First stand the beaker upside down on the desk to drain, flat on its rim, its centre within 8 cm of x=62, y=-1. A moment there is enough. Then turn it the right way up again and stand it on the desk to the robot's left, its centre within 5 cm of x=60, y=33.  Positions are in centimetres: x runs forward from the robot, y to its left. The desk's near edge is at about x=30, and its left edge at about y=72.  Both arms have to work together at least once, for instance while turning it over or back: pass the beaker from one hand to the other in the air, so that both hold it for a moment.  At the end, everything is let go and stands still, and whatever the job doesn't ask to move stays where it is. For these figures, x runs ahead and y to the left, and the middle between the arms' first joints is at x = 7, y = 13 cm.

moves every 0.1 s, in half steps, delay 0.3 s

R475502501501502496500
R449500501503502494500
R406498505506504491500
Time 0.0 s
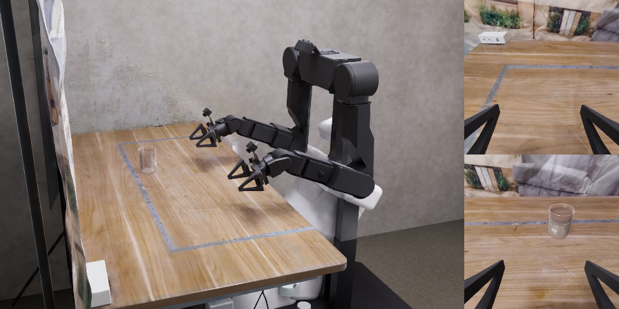C519 R458661749412535469467502595099e563675798 L498661642412535469467499594099e611675670

R376496509507508487500
R380500508505508487500
R399506505505506487500
R432512505502504488500
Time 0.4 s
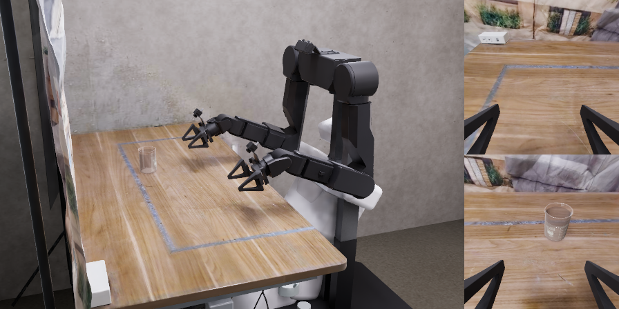C519 R451663749413540471469500595099e556674796 L498661642412535469467499594099e611675670

R451510503502502490500
R475504501
R488498500
R496498497
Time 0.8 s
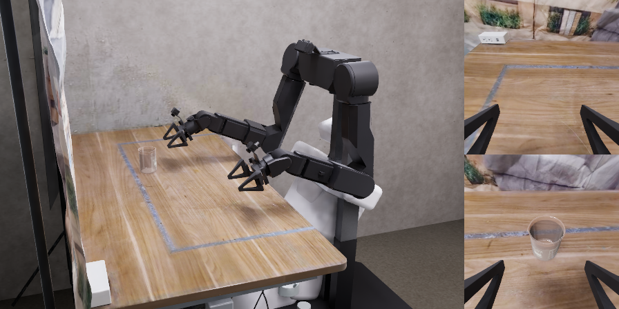C519 R430663751416549477473499596099e536670793 L498661642412535469467499594099e611675670

R496498497
R496498497
R496496499
R496496499
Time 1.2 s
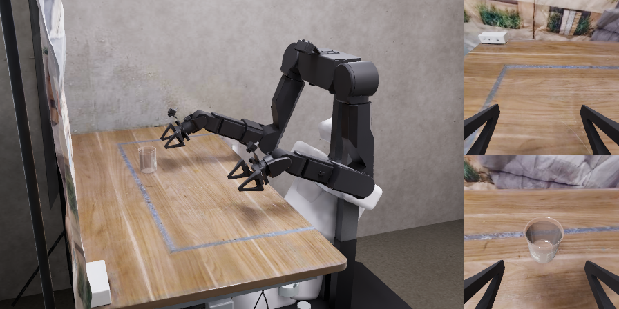C519 R428663751417551478473499596099e534669792 L498661642412535469467499594099e611675670

hold
hold
hold
R483514495
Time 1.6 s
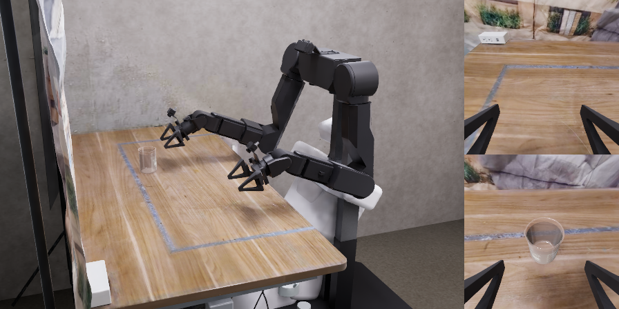C519 R428663751417551477473499596099e533669792 L498661642412535469467499594099e611675670

R463528491
R442548485
R432562481
R443562481
R459556482503500494500
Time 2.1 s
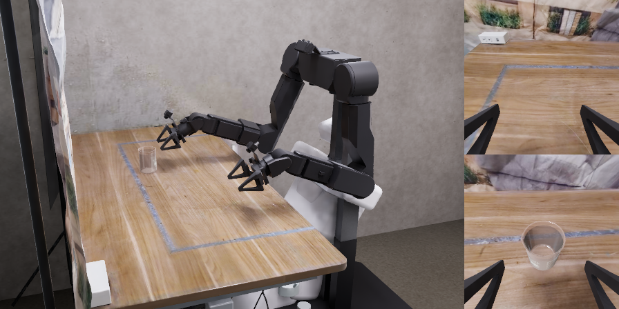C519 R422666750416549477474500596099e530667791 L498661642412535469467499594099e611675670

R474540487
R484528489
R494514489
R502506490
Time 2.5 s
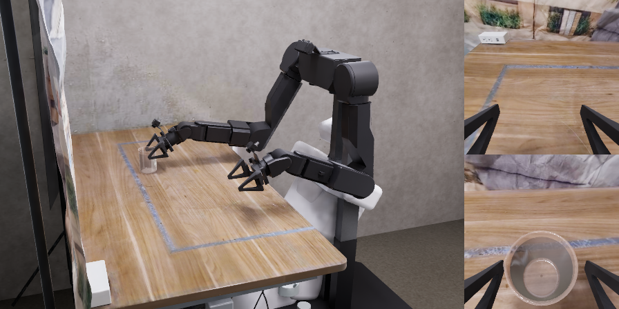C519 R411674748416549477474500597099e523664789 L498661642412535469467499594099e611675670

R504502491
R503502493
R503502493
R504502491
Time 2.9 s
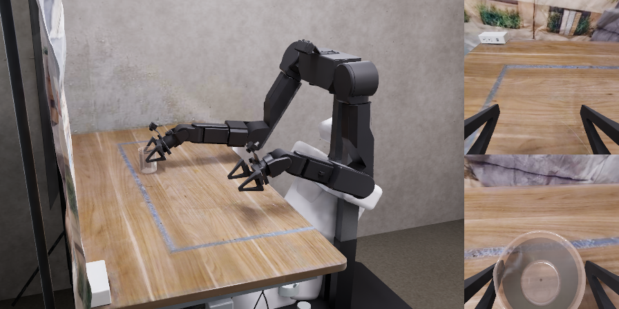C519 R409677747417550478474500597099e521663788 L498661642412535469467499594099e611675670

R503502494
R503502494
R503500496
R503502496
R503502496
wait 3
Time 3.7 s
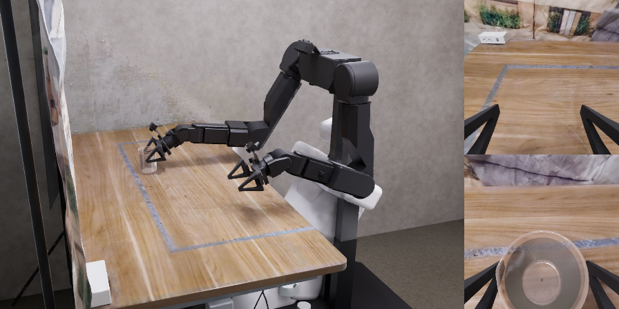C519 R409677747417550478474500597099e521663788 L498661642412535469467499594099e611675670

hold
R500500500500500500460
R500500500500500500460
R500500500500500500460
R500500500500500500460
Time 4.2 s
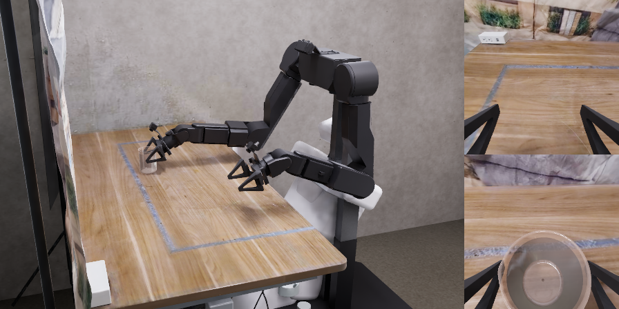C519 R410677747417550478474500596092e521663788 L498661642412535469467499594099e611675670

R500500500500500500460
R500500500500500500460
hold
hold
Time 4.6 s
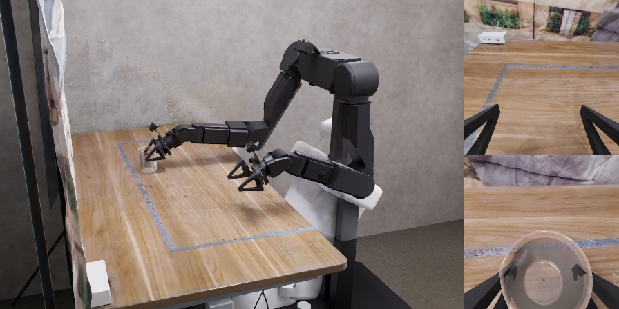C519 R410677747417550478474500596067e521663788 L498661642412535469467499594099e611675670

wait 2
R500494500491500496490 L490498519508500501500
R500486498483498495490 L481498535517502505500
R503478496473500491490 L470496560529504509500
R503470496467500490490 L460492574535504511500
R499470496474500495490 L467490555525504509500
R499464496474502497490 L468494553525504507500
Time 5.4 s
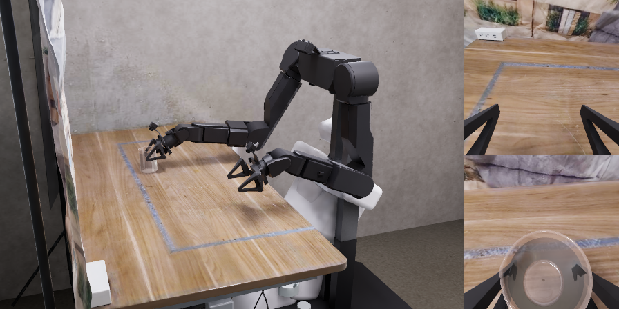C519 R410676746419552473473507596067e521663787 L497662645411536472467492594099e610675673

R505456487465500493490 L465498558533502508500e470502521
R510452479460500495490 L456496573539504511500e465502524
R510452479460502495490 L456494573535508511500
R515458476461502493490 L460496562537504509500
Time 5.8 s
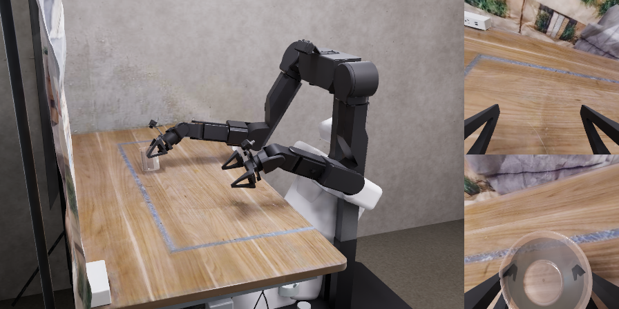C519 R412674744423552462474528592067e522664785 L491660656409535480469471590099e604676681

R519460473461500493490 L460496562539504509500e468498520
R524464468461500493490 L463496554539504509500e473498501
R528470469463502491490 L464498552531506508500
R534472462461500491490 L466500540533504508500
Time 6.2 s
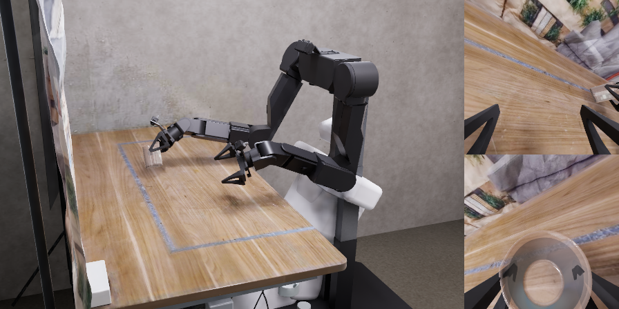C519 R416668738427545449476554581067e525665779 L484659668406532492474445579099e598676687

R538476458461500491490e531512473 L465498544539504509500e478498508
R543484457463502489490e537514478 L467498533539502509500e480498496
R547486454467500492490 L469498533531506510500
R552482443463498491490 L473504523531502508500
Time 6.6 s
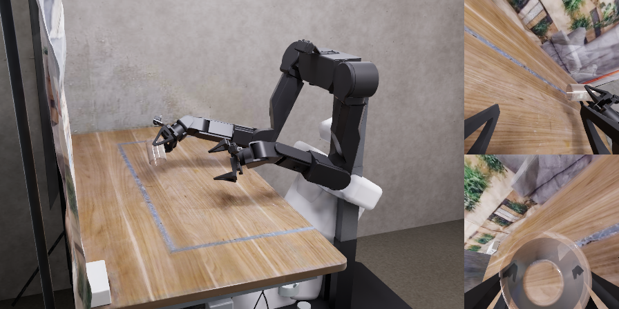C519 R421662729430534437481576562067e529667770 L478658678403525503482424562099e594676689

R550482442463498491490 L474506518533500506500e485498495
R532488471476500496490e524510504 L479500516524500504500e488498475
R531492473479502494490e523512519 L481500513514504503500
R541494467481500494490 L483504505521504506500
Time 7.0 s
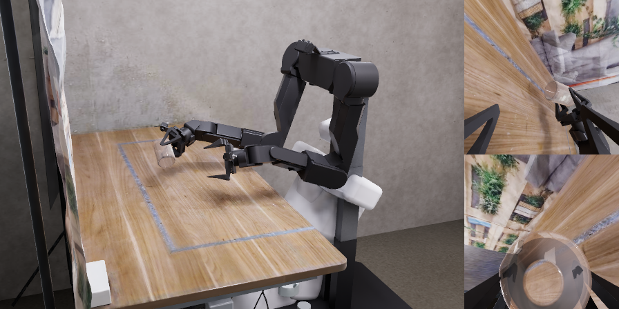C519 R430660719433525430487589544067e536669764 L474658683402518509488411544099e592676691

R540490461476500496490 L484510499520502504500e491498504
R526490470484498497490e512506510 L489508494510498500500e492498499
R523492476484500497490e508508524 L488500500514500503500
R534494472484498499490 L483496503523502506500
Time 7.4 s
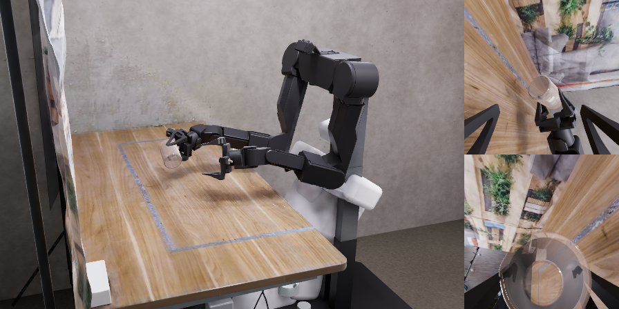C519 R436659712433517427493596529067e542671762 L470657687402510515494404526099e590676690

R531500475487498495490e519506506 L486502499516500503500e489498516
R533496464485498495490 L487502506514500503500
R517490485492500500490e502504521 L491498504510500502500e492498513
R524494478484500497490e510506514 L487500502516500503500
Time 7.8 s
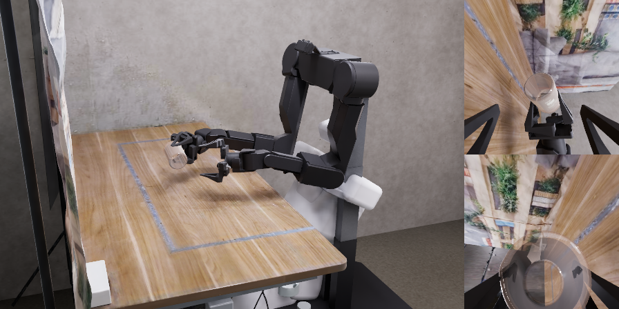C519 R443659703434509425497599514067e546672762 L468658686401506516496401514099e589675690

R521498484492496500490e508504510 L489496502511502504500e492498499
R524502478491498496490 L487502502514500503500
R517498483491500496490 L491500502510500502500
R515498486493500497490e496504522 L474504497
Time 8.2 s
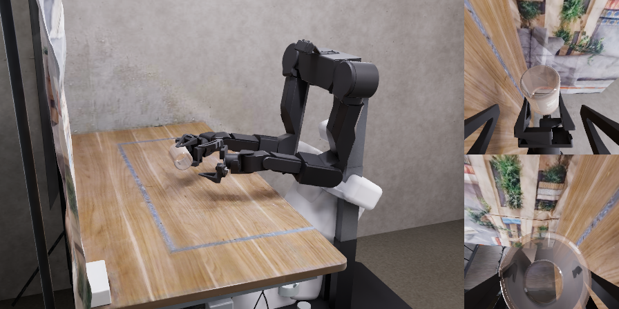C519 R447657697435503424498600506067e548672763 L467657686401503517498400507099e588675692

Re481506545 L460498497e468494453
R500504510505498505490 L454496497e462492440
R498500512 L471502505494506499500
R501498504e483502535 L481516490
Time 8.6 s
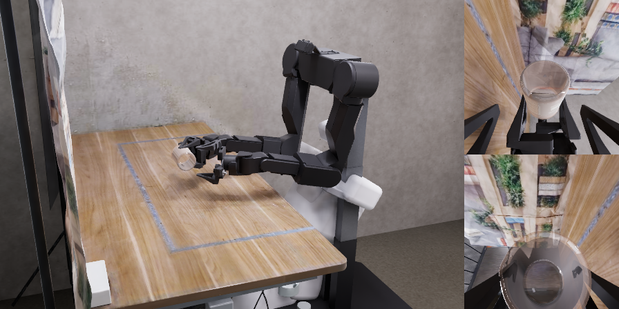C519 R451657693435501424501600500067e550673762 L464657686401500516500400499099e586675691

R501500504e477500545 L483510495e488494457
R503502505504496503490 L479504494e483492448
R499500504 L481504494490504500500
Re480498533 L485508495
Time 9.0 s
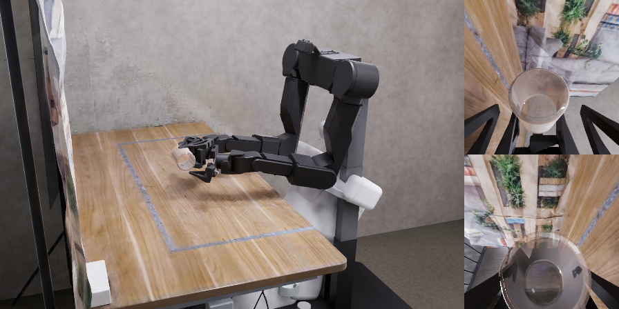C519 R450657694435500424500600500067e547673768 L458657687401499517500400497099e581674685

Re474496540 L486508501
R500504500506498503490 L484504499e485492463
R498498500 L488500500e489492463
L495504495492502499500
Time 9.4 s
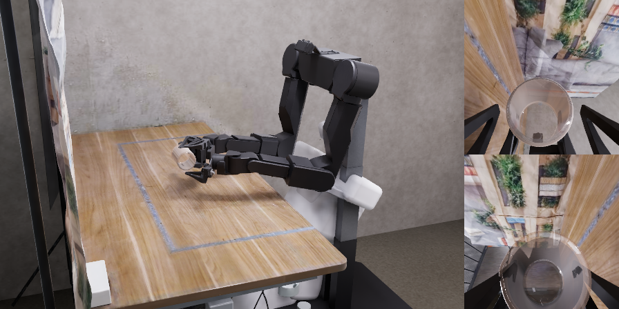C519 R451657694435500424500600499067e545673772 L455657686401499517500400499099e578673679

L499508494
L499506496
L499506496
R497502504 L499506496
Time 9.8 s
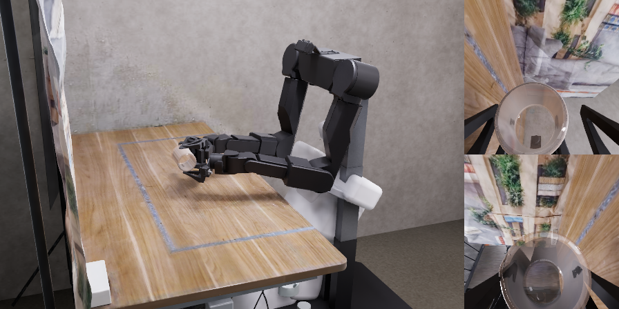C519 R451658695435500424500600501067e544673775 L453656687402499518501400498099e576672675

L499504496
hold
hold
hold
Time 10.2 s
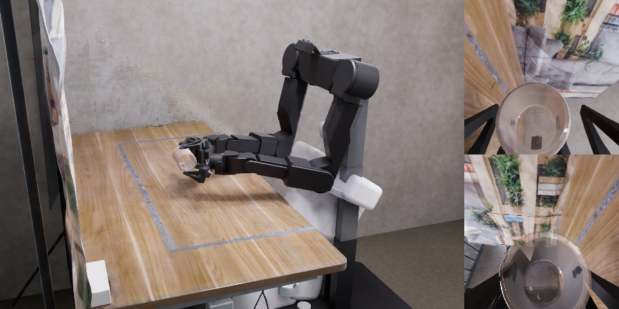C519 R451658695435501424500600501067e544673775 L453657687402499518500400498099e576672675

hold
hold
hold
L500500500500500500460
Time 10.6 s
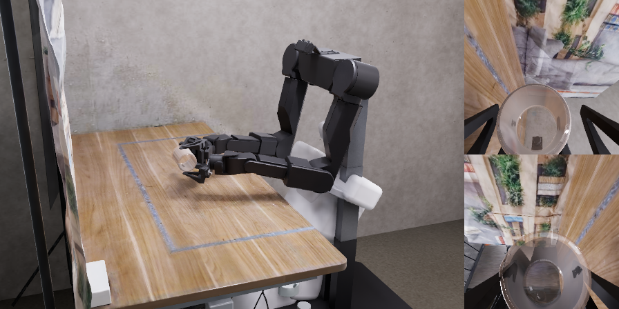C519 R451658695435501424500600501067e543673776 L453657686402499518500400499099e576672675

L500500500500500500460
L500500500500500500460
L500496500500500500460
L502494500500500502460
L500496500500500502460
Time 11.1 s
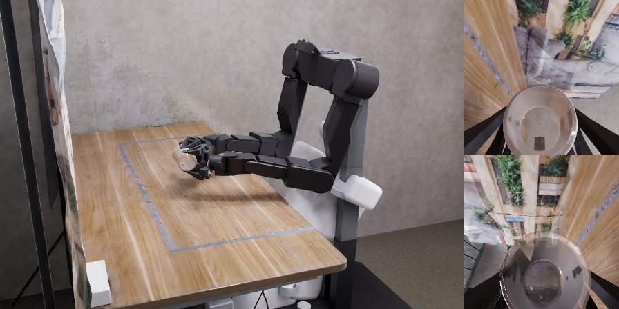C519 R451658695435500424500600500067e543673776 L453658686402500518499400499068e576672675

hold
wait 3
R500500500500500500533
R500500500500500500533
R500500500500500500529
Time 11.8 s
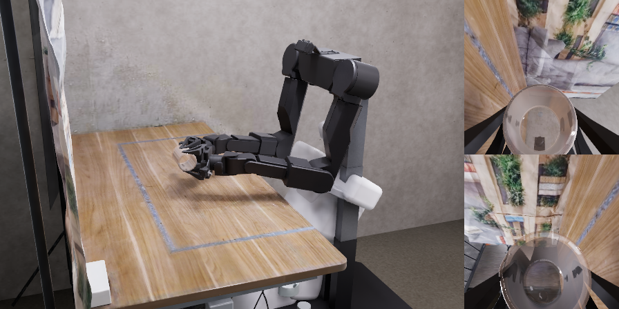C519 R451658695435500424500600500067e543673776 L453658686402500518499400499068e576672675

R500498500500500500508
hold
hold
hold
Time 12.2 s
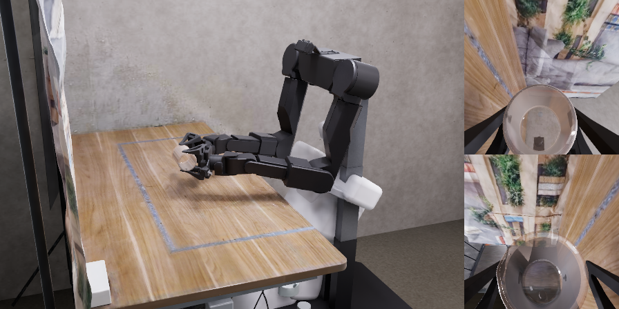C519 R451658695435500424500600500098e543673776 L453658686402500518500400499068e576672675

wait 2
R511498518
R522498535
R528496568
R533508594e542510579 Le500496478
R518504619e538504593 L494500519496502499490e492494476
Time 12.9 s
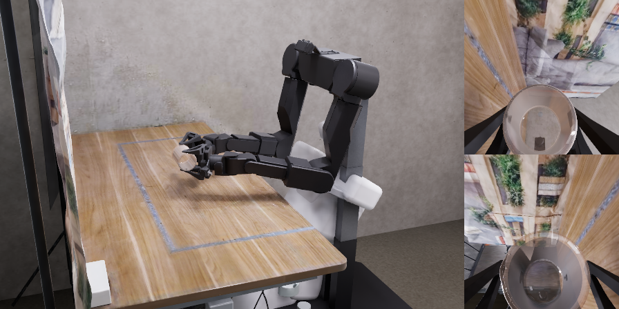C519 R451658695435501424500600501099e543673776 L453658686402500518500400499068e576672675

R507498627 L489500537488506500490
R490494630 L484496550475508501490
R482498629 L483500556464512499490
R474502615 L483502556458518498490
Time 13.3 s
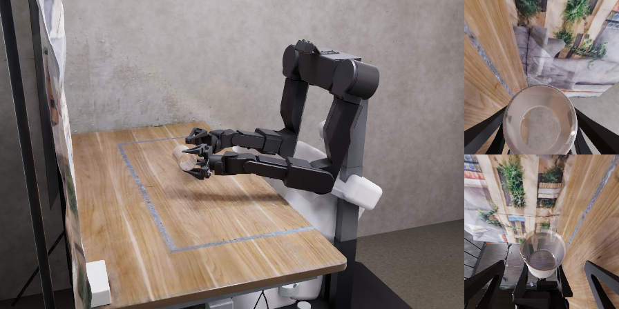C519 R456658714436500423500600500099e550674791 L453658688402501518500400502068e575671671

R473500599 L485506548451518499490e459470448
R481504568 L486512544447518500490e457466449
R484514550e506496513 L488514544447518500490
R493516525e508502501 L488514543450518497490
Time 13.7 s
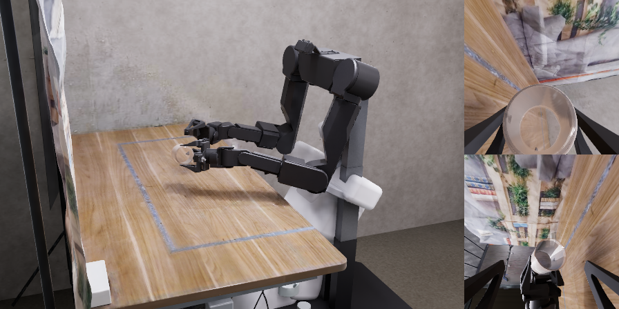C519 R453656737436499423499600500099e552672805 L450657699404507527502405530068e569668667

R495514513 L490514541449518499490
R502510502 L490512533449518501490
R502510500 L491518529449518499490
R502510500 L491522525449516499490
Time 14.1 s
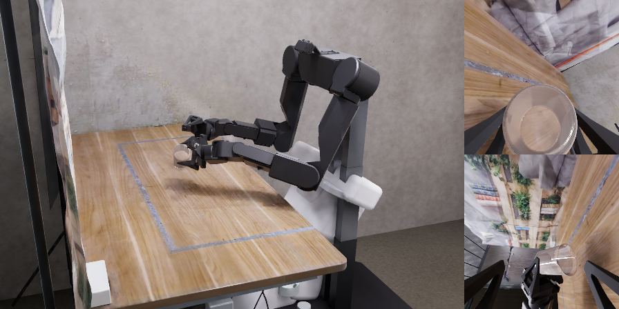C519 R450655745436500424498600501099e552671809 L447659708408519534508424565068e560661659

R502510500 L492522523449516499490
R502510500 L494524519447518498490
R502506500 L495524513447518498490
R502504500 L495524507455514500490e469468494
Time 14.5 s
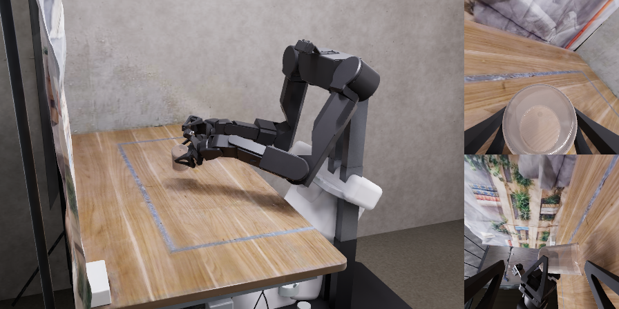C519 R450656745435500424499600501099e552671809 L446662714413533536518454587068e551653654

L495524503462512499490e476476499
L499530506474508497490
L498526512482508501490
L498526510492504500490
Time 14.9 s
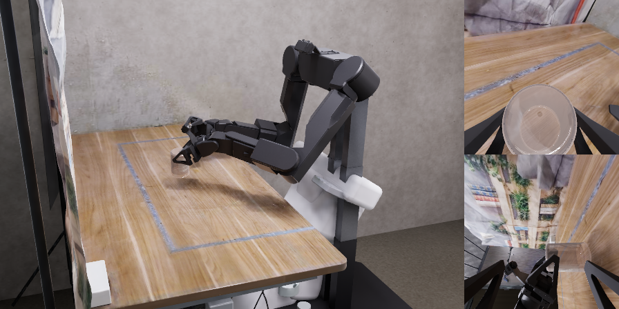C519 R450657745435500424500600500099e552671809 L445666717416546530528488595068e543645652

L499526508
L500522508
L504522509
L504516511
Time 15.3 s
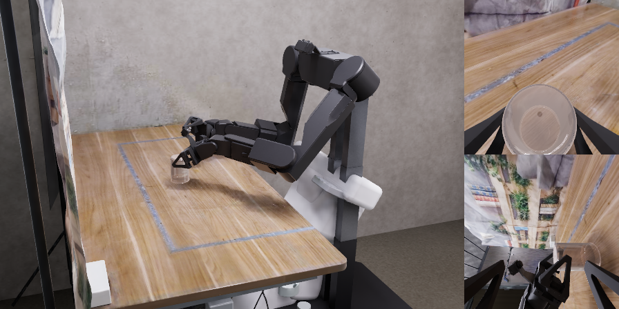C519 R450657745435500424500600500099e553671809 L444671716418550527532500595068e541643652

L506512511
L506512511
L506510511
L506510513
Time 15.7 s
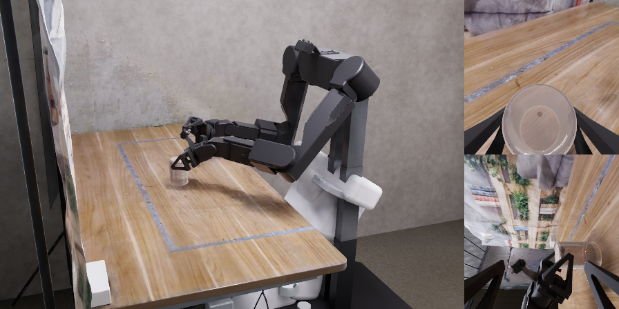C519 R450657745435500424500600500099e553671809 L444673715417549527531501595068e541643652

L506510513
L506510509
L502504509
L500500508
L501500506
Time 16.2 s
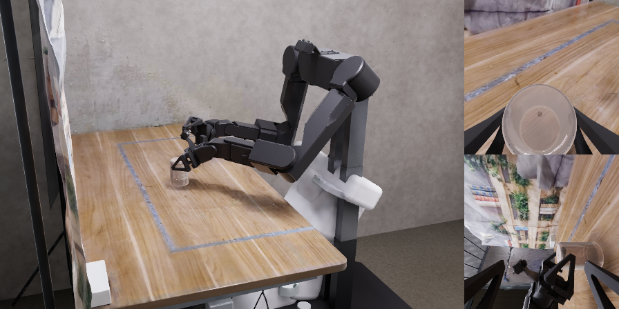C519 R450657745435500424500600500099e553671809 L444674715417550527531501595068e541643652

L501500506
L501500506
L501500506
L501500504
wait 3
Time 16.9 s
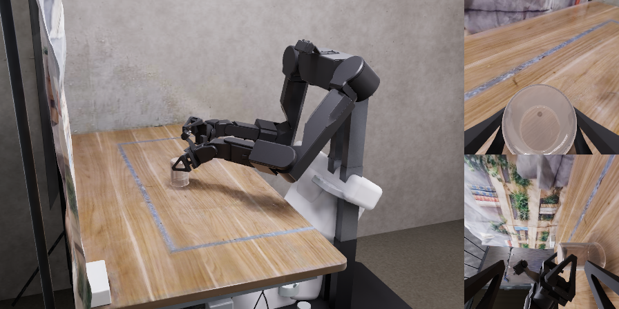C519 R450657745435500424500600500099e553671809 L444674716417549527531500595068e542644653

L500500500500500500534
L500500500500500500534
L500500500500500500529
L500500500500500500509
hold
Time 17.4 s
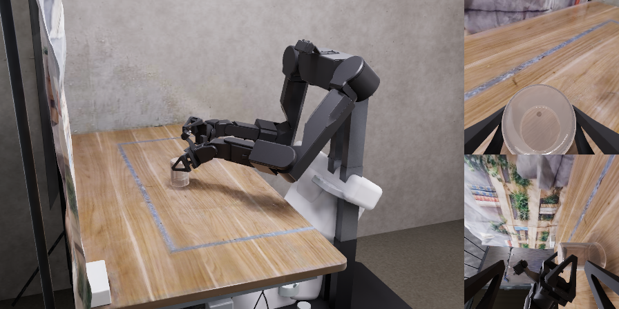C519 R450657745435500424500600500099e553671809 L444674716417549527531500595081e542644653

hold
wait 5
L500500500500500500460
L500500500500500498460
L500500500500500498460
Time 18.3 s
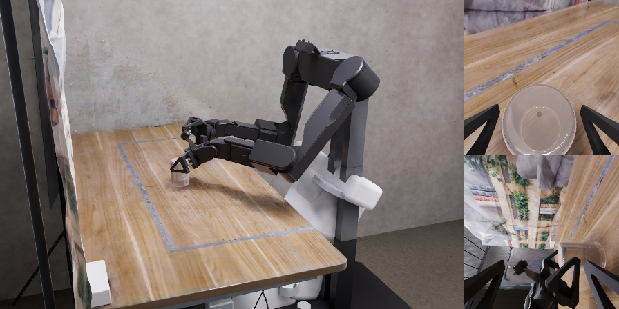C519 R450657745435500424500600500099e553671809 L444674716417549527531500595099e542644653

L498498500500500500460
L498498500500500500460
L500498500500500500460
hold
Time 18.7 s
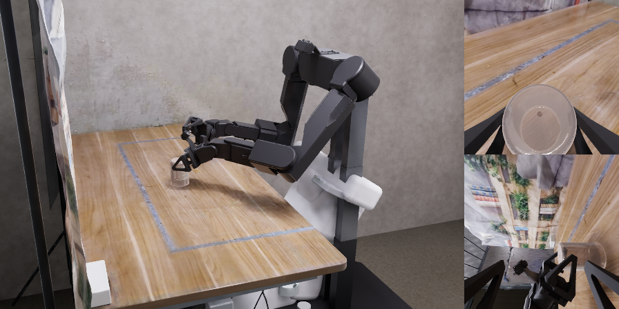C519 R450657745435500424500600500099e553671809 L444674716417549527532500595067e542644653

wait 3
L498492498508496500490
L500486500518494501490
L502478498532490502490
L505472497542486502490
L503462493548484503490
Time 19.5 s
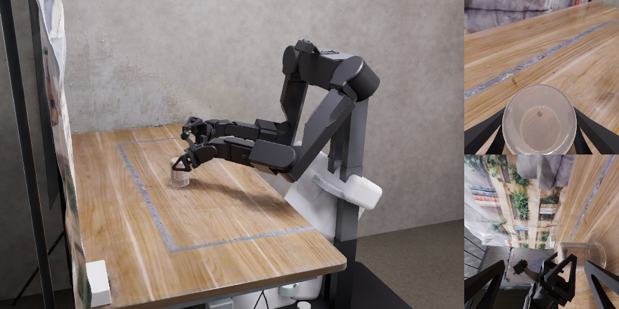C519 R450657745435500424500600500099e553671809 L444674716418550528531499595067e542644653

L504456489552484504490
L506454481554482504490
L507458475554480504490
L510462469554480504490
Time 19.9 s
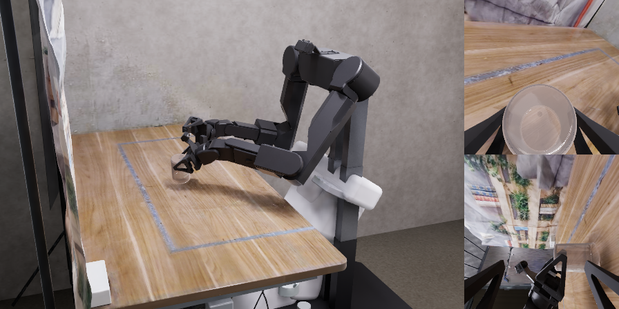C519 R450657745435500424500600500099e553671809 L445671715416542533523473594067e547649654

L511464465554482504490
L512466457554482506490
L514468450552480504490e553540532
R510500481 L517474444552480504490e555538535
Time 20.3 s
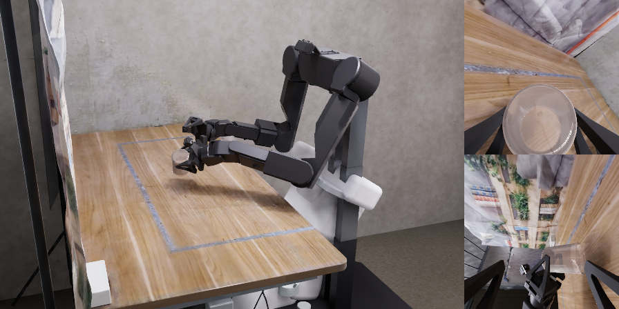C519 R450657745435500424500600500099e553671809 L446665709410528535509435576067e557658657

R517500463 L519472444556480504490
R534498425 L519478432550478503490
R547492401 L520478424552478504490
R555488378498496502500 L519482430546482505490
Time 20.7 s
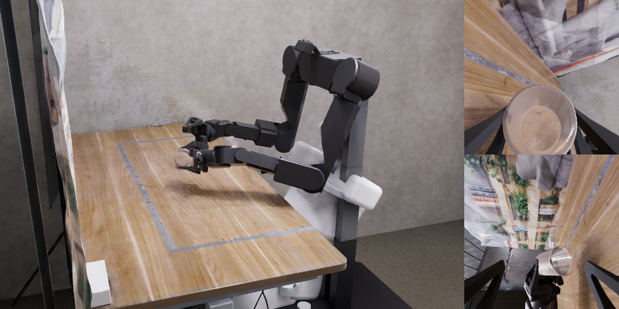C519 R450657745435500424500600501099e553671808 L449661702407515532503413550067e566665662

R555486372 L518484436538482505490
R550486365496494501500 L515488452528488503490
R540486365496494501500 L511486463518490503490e514504499
R509488388 L506488479510494502490e507500487
